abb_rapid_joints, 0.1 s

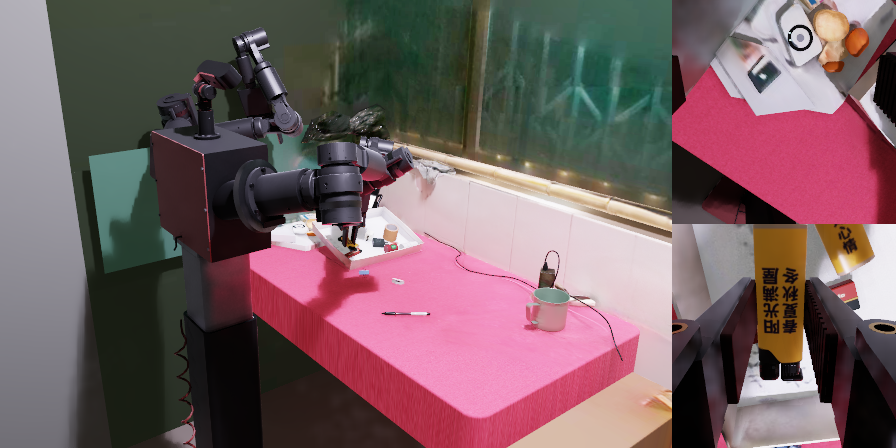R joints -11 101 68 -27 41 81 -33, 486 144 71, 5 25 -97, 98 -20 0, 23. L joints -21 100 -131 -109 111 142 40, 377 467 358, 30 3 -95, 62 -76 17, 86. Camera -724 -1443 861, 55 76 -34, 81 -59 0
T_ROB_R: MoveAbsJ [-11.0,101.2,67.5,-27.2,40.5,80.7,-32.6], vmax, fine, tool0;
T_ROB_R: g_MoveTo 22.9;
T_ROB_L: MoveAbsJ [-20.6,100.3,-131.0,-108.7,111.4,141.6,40.2], vmax, fine, tool0;
T_ROB_L: g_MoveTo 85.6;

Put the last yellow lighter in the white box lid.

T_ROB_R: MoveAbsJ [-11.1,101.7,68.1,-25.2,40.4,79.2,-33.7], vmax, fine, tool0;
T_ROB_R: g_MoveTo 18.2;
T_ROB_L: MoveAbsJ [-20.6,99.8,-131.2,-108.7,111.3,141.4,40.7], vmax, fine, tool0;
